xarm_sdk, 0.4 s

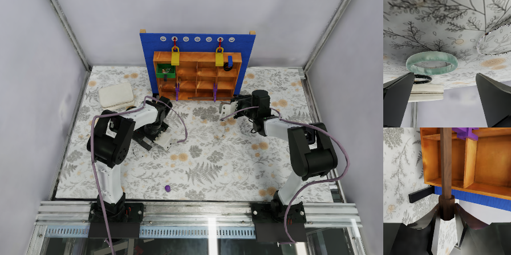R 465 -180 115, 74 49 -46, 52 0 85, 20. L 346 248 29, 11 32 -94, -86 51 7, 91. Camera -176 25 981, 50 0 -87, 0 -100 0
right.set_servo_cartesian([464.8, -179.6, 114.8, 118.2, -15.0, 115.5])
right.set_gripper_position(189)
left.set_servo_cartesian([346.2, 247.9, 29.2, 175.8, 19.2, -122.3])
left.set_gripper_position(843)

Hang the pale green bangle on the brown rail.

right.set_servo_cartesian([464.7, -179.5, 114.7, 118.2, -15.0, 115.6])
right.set_gripper_position(81)
left.set_servo_cartesian([351.4, 245.2, 28.2, 177.4, 19.4, -122.0])
left.set_gripper_position(850)
